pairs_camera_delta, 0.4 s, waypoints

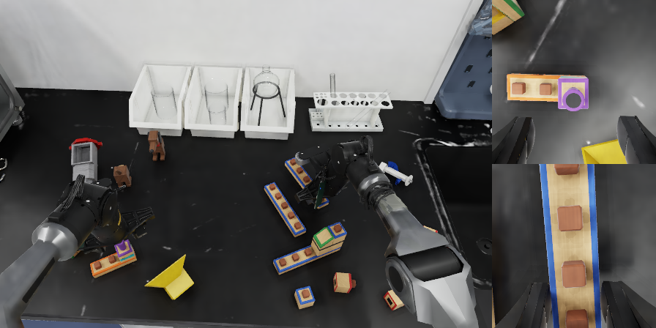R 181 79 891, -11 43 90, 89 -37 28, 31. L -261 155 729, -12 44 89, 88 -37 30, 55. Camera 766, 0 -65 -76

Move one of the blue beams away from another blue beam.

R: position x=-78 y=-29 z=-67 rotation rx=+7.5 ry=-4.9 rz=-1.3 grip=-31 | L: position x=+0 y=+0 z=+0
